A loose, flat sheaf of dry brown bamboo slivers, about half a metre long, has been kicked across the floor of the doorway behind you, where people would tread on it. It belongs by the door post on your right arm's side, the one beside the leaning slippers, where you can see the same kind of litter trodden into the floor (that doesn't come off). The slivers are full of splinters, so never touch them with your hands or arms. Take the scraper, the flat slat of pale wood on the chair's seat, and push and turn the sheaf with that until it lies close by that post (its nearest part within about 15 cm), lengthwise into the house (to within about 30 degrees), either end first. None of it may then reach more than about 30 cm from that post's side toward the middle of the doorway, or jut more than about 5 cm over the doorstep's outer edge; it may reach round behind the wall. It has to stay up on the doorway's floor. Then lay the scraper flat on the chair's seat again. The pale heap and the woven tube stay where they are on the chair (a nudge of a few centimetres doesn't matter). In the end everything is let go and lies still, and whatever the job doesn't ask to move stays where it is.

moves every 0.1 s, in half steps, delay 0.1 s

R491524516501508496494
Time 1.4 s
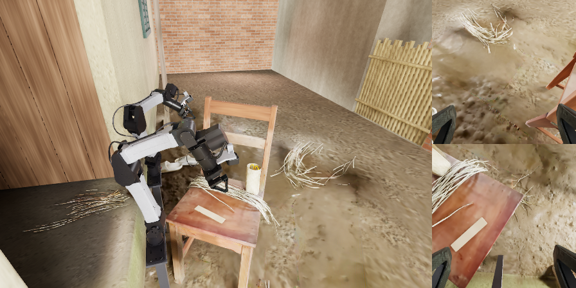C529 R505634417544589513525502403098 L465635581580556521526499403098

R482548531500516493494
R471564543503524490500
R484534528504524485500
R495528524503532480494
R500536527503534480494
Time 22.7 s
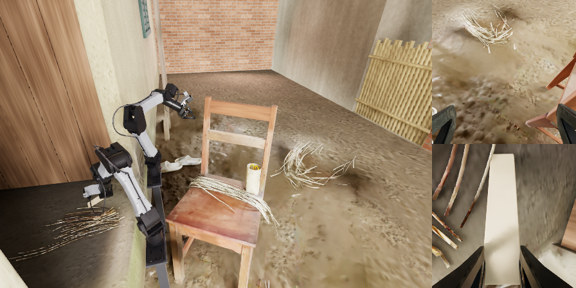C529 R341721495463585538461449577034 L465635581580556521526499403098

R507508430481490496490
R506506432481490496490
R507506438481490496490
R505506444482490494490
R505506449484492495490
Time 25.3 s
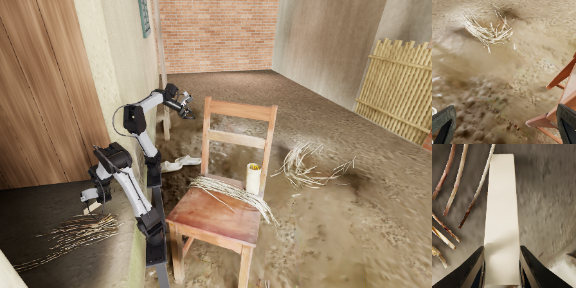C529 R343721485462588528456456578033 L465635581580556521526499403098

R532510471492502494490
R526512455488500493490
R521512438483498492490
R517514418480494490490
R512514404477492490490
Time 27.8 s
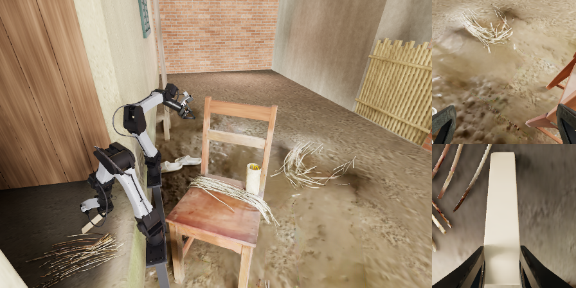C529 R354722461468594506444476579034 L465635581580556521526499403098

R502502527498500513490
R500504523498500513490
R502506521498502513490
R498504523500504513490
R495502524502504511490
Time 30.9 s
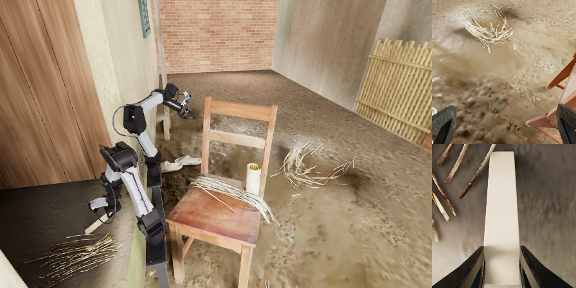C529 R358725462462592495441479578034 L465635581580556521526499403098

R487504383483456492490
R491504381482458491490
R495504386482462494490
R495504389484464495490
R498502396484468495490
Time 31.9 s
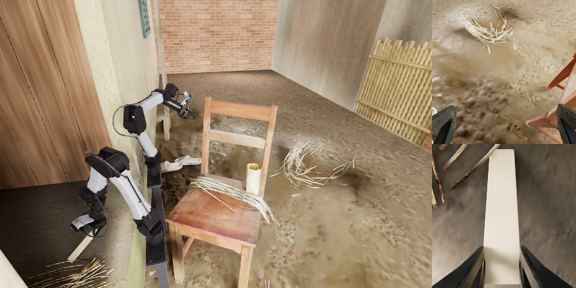C529 R351726434471593478417487554034 L465635581580556521526499403098

R508502449490486497490
R507500448490486497490
R509500452490488497490
R509500454490488497490
R508500456491490496490
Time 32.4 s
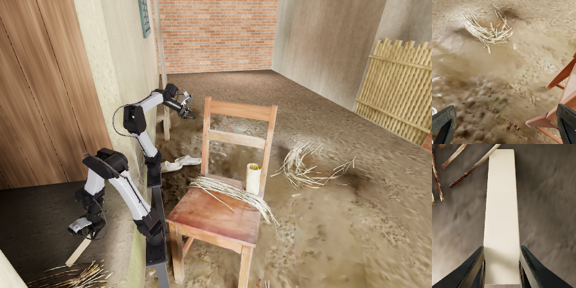C529 R351726429473593476414488550034 L465635581580556521526499403098

R508500456491490496490
R510500463491492496490
R511500468491494496490
R512500474491494496490
R512500477491494496490
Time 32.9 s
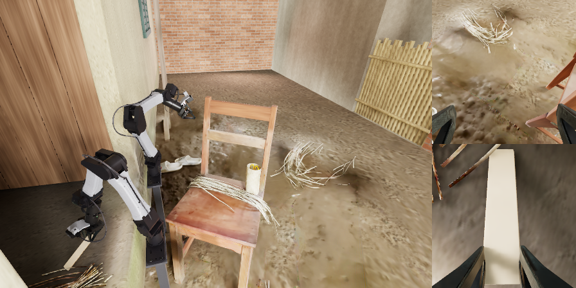C529 R350726427473593475413488548034 L465635581580556521526499403098

R512500477491494496490
R511500476492494497490
R510500477491496498490
R508500483494496498490
R507500490
R504500495
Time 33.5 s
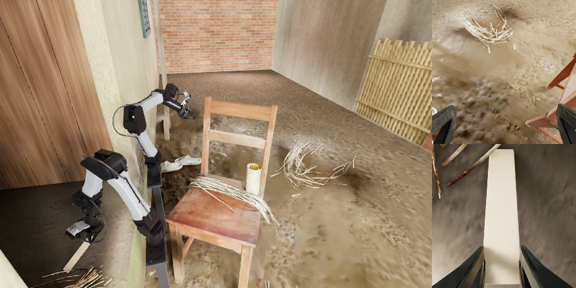C529 R351726424475592471412491547034 L465635581580556521526499403098

hold
hold
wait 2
R502502481499490502490
R504502458499482502490
R505502439497476500490
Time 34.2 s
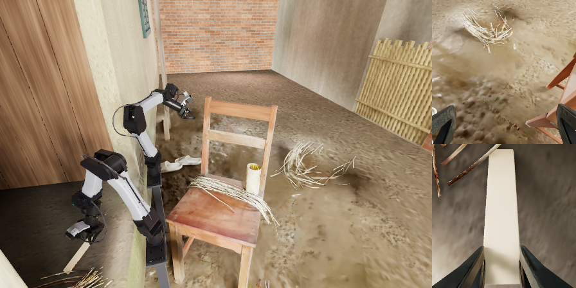C529 R352726422476592470411492545033 L465635581580556521526499403098

R505502429497472500490
R504500428497474500490
R506500425496476499490
R509500422496476499490
R509500422496478499490
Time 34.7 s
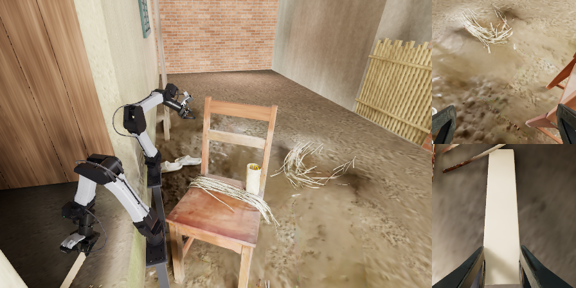C529 R353727406484592464404494527033 L465635581580556521526499403098

R505498446497488500490
R503498455497492500490
R500498463497496500490
R498496459499496502490
R496496469
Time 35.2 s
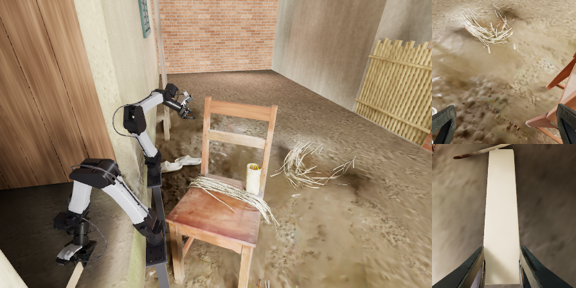C529 R356728394491591460401496514033 L465635581580556521526499403098

R494496475499500502490
R489496482
R489496482499502504490
R489496482
R489496484499502504490
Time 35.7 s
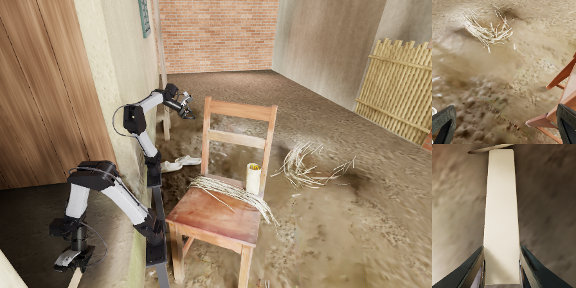C529 R358728389493591459401497510033 L465635581580556521526499403098

R489496484
R488494483499502504490
R487494488
R485494494
R484494498499504504490
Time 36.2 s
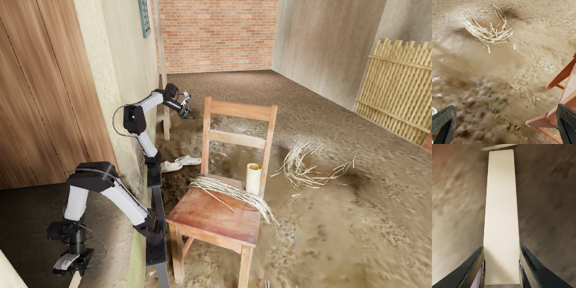C529 R359728385495591459400498508033 L465635581580556521526499403098

R484494501499504504490
R484494501499504504490
R484494501499504504490
R484494501499504504490
R484496501499504504490
R484496501501502506490
R487496500
R489496502
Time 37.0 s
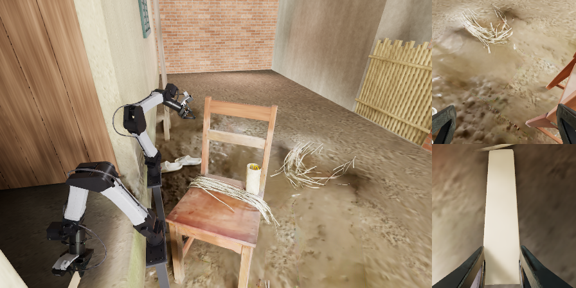C529 R358728385494591459401498510033 L465635581580556521526499403098

R492496501
R493496502
R496498502
hold
hold
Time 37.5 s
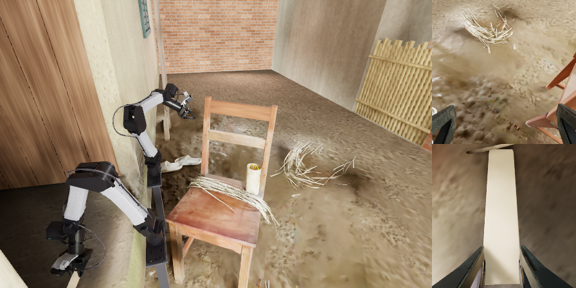C529 R357728385493591459401497510033 L465635581580556521526499403098

hold
R501496526
R504494548
R515478566500506500490
R528462573501512498490
R546432562500524497490
R567416550499532492490
R573414547498542486490
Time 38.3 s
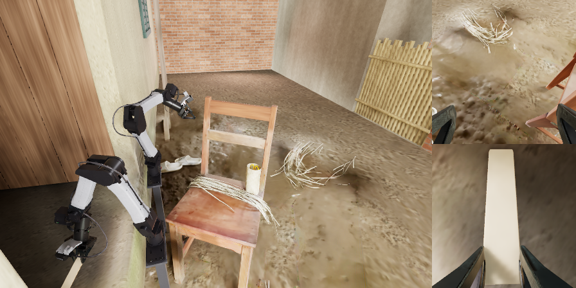C529 R357720398484590461403491521033 L465635581580556521526499403098

R567420550498550483490
R563434552497554480490
R562442554497556478490
R559446554496558475490
R555448556497558478490
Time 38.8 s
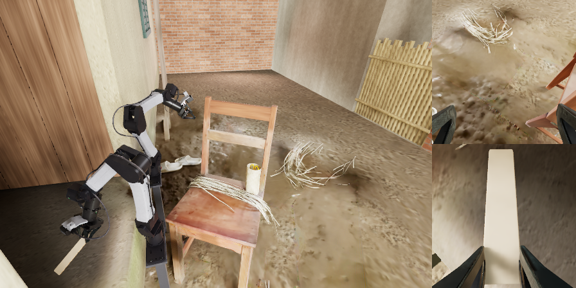C529 R362701408471589466414491550033 L465635581580556521526499403098

R550446557498558479490
R544446558499558482490
R543450557499558484490
R545456556499558484490
R549462554500558483490
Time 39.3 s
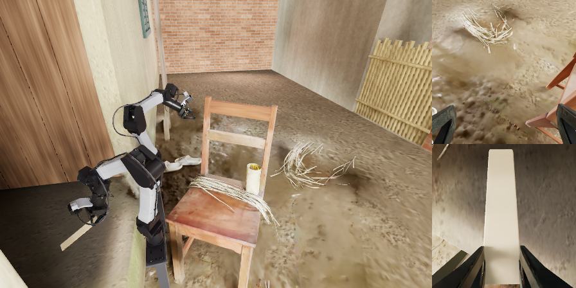C529 R368688420465590475437497577033 L465635581580556521526499403098

R549464554500558483490
R549468554501558486490
R549470554501560486490
R551472553501560486490
R551472553501560486490
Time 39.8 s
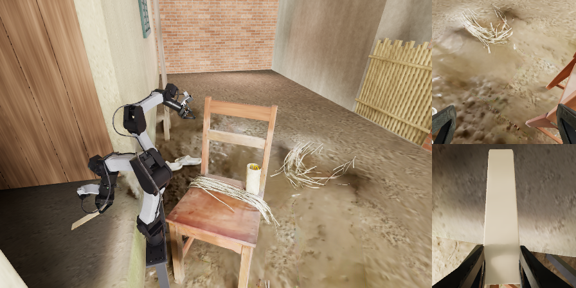C529 R375680430463592488468500595033 L465635581580556521526499403098

R552476554501560486490
R555478553501558486490
R555478551501558486490
R555478551501558486490
R556480549501558488490
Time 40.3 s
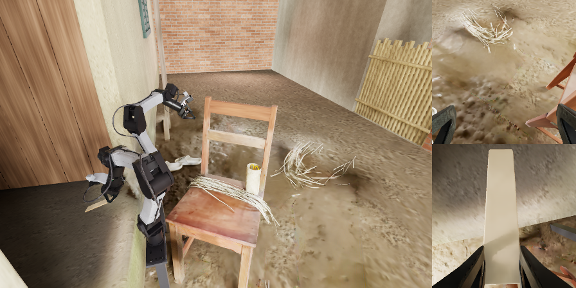C529 R383675440465594500504502600033 L465635581580556521526499403098

R557482547501560488490
R559484544501560488490
R559482541501560488490
R562484541500560490490
R564486538500560490490
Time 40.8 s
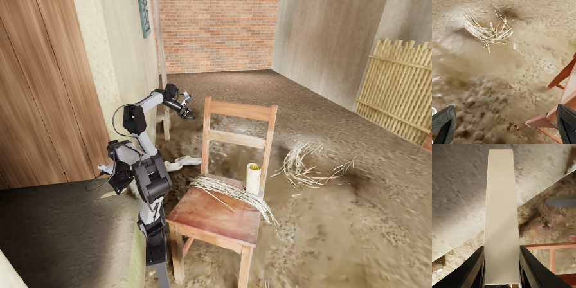C529 R392671448471595511540502592033 L465635581580556521526499403098

R564488535502558491490
R563488532502558491490
R564488531503558492490
R567488530503560492490
R568490526503560492490
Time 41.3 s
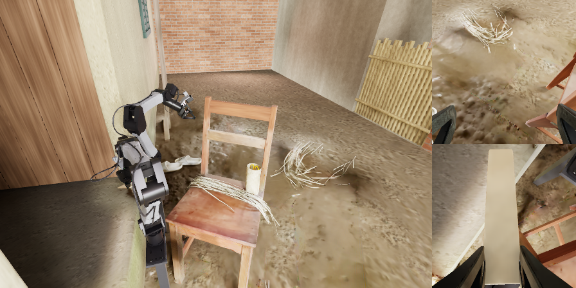C529 R402669454478596519570502571033 L465635581580556521526499403098

R569492524503560492490
R570494523503560492490
R573496519503560492490
R574498518503560492490
R575500513504558491490
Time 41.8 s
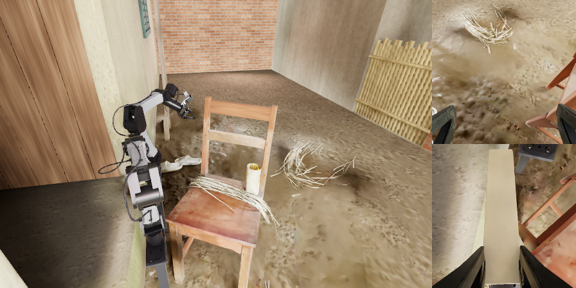C529 R414668458486596525591502541033 L465635581580556521526499403098

R574504511504558491490
R574508508503558490490
R558512503502542491490
R553516499500540490490
R551518498500536490490
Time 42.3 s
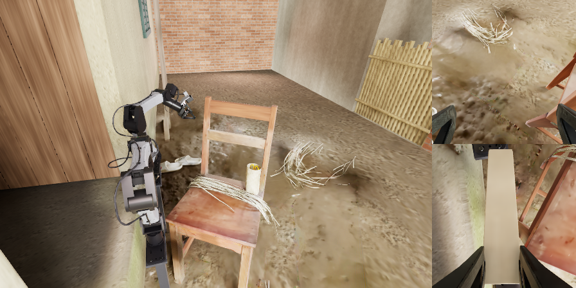C529 R424667461496595530599501510033 L465635581580556521526499403098

R552516501502538491490
R543514502502530491490
R538512503502526491490
R535512503503522490490
R538514503503524490490
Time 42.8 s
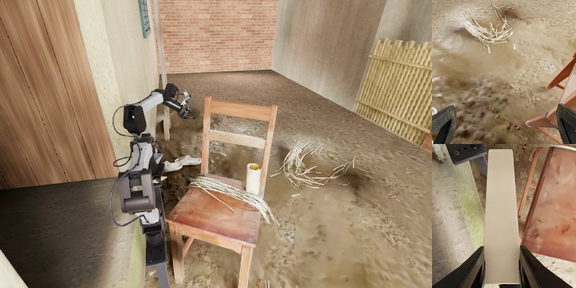C529 R429668461501595530600501492033 L465635581580556521526499403098

R538514503503524490490
R536512505503524490490
R535512506503522490490
R529510504503516490490
R525510504503512490490
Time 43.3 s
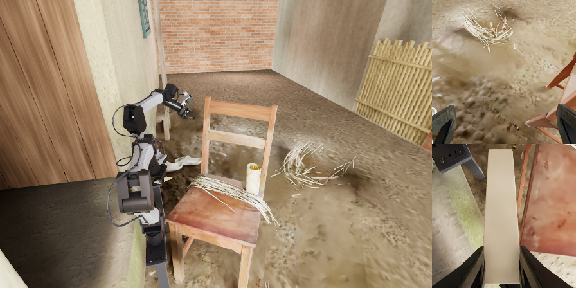C529 R433669461505595531598501481033 L465635581580556521526499403098

R520510503502508491490
R520508503502506491490
R520508503502506491490
R519508502502506491490
R516506502502504491490
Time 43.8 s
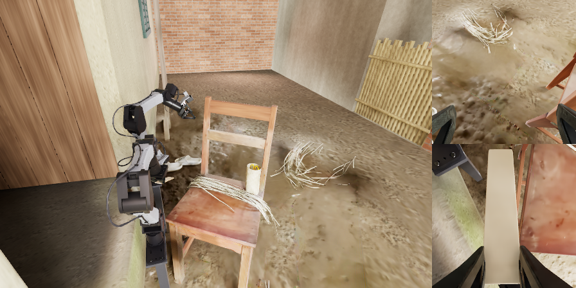C529 R434669461507595531598500478033 L465635581580556521526499403098

R510502503502502494490
R506500502
hold
hold
hold
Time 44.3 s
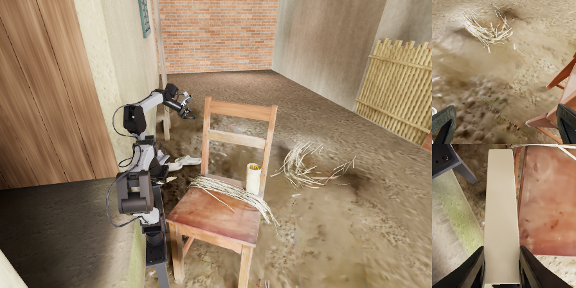C529 R436670461511594532597497477033 L465635581580556521526499403098

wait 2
R516506499500516500490
R533512499504534498490
R546516502505548496490
R550516503508552496490
R551514505509554494490
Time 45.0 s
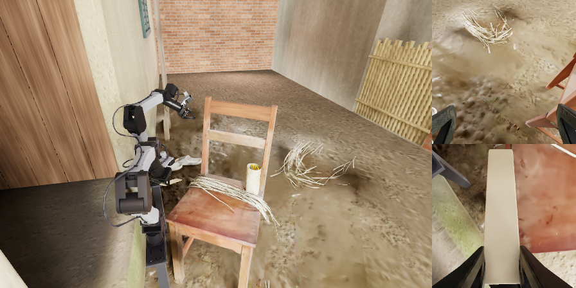C529 R441672461517594530592496462033 L465635581580556521526499403098

R551516505510556493490
R549520504510556493490
R549522504510558490490
R550524503510558490490
R550524503510558487490
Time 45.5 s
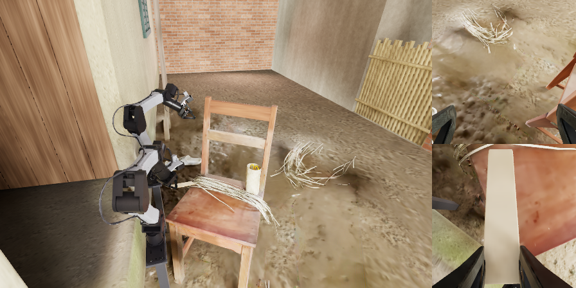C529 R450676461530592527574495433033 L465635581580556521526499403098

R552524501510560487490
R550524500510560487490
R548526499509560484490
R550526497508558483490
R548528496506558482490
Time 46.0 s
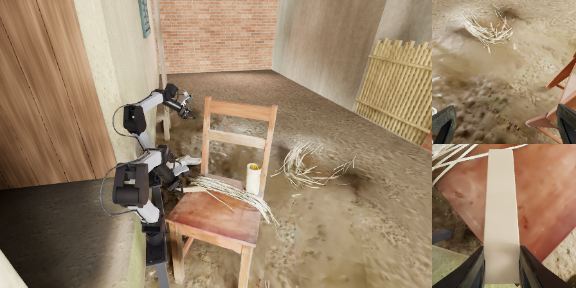C529 R458682460543589517546495411033 L465635581580556521526499403098

R551526495506560482490
R550528493506560479490
R550528490506560479490
R548528489503558480490
R548528486501558478490
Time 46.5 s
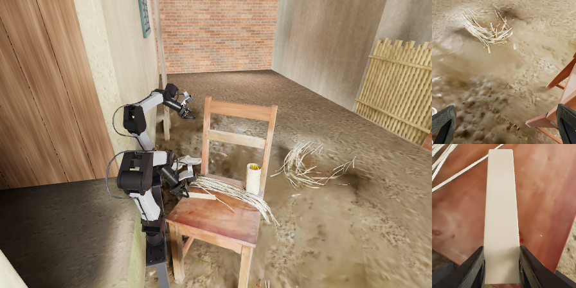C529 R466689460554584501511495401033 L465635581580556521526499403098

R547530487498558479490
R549528491500558477490
R548528496500556477490
R546530495500554477490
R534518495500538480490
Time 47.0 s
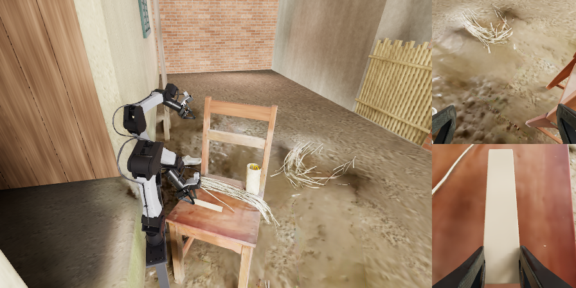C529 R474698458557579479474493404033 L465635581580556521526499403098

R528518493499532482490
R523514492496526485490
R523518492495524486490
R522518491492520487490
R518512493493516490490
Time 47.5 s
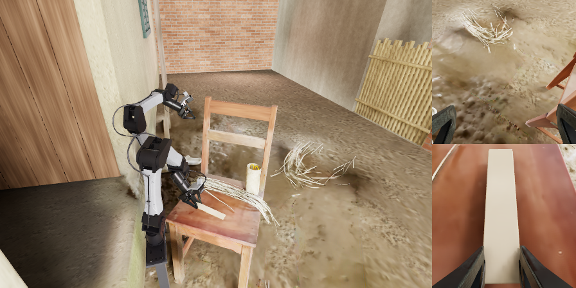C529 R478704457557576468455496411033 L465635581580556521526499403098

R515508494492514491490
R512502494493508492490
R508504493492504494490
R506508492491502496490
R506514492490500497490
